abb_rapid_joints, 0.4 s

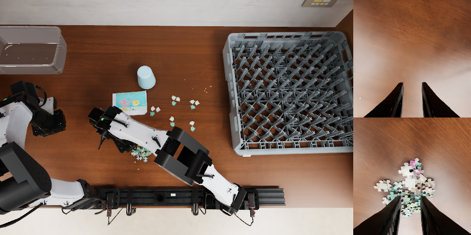R joints 61 130 104 -72 1 26, 199 98 37, -6 -14 -99, 57 -82 8, 25. L joints 27 94 61 -57 -1 7, 245 378 71, 0 1 -100, 35 -94 -1, 24. Camera 32 -45 885, 30 -1 -95, 0 -100 1
T_ROB_R: MoveAbsJ [61.2,129.9,103.5,-72.2,1.3,26.0], vmax, fine, tool0;
T_ROB_R: g_MoveTo 25.2;
T_ROB_L: MoveAbsJ [27.4,93.9,60.9,-57.0,-1.4,6.6], vmax, fine, tool0;
T_ROB_L: g_MoveTo 23.7;

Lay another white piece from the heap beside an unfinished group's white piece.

T_ROB_R: MoveAbsJ [60.8,130.5,102.6,-70.7,1.3,25.6], vmax, fine, tool0;
T_ROB_R: g_MoveTo 31.0;
T_ROB_L: g_MoveTo 23.4;
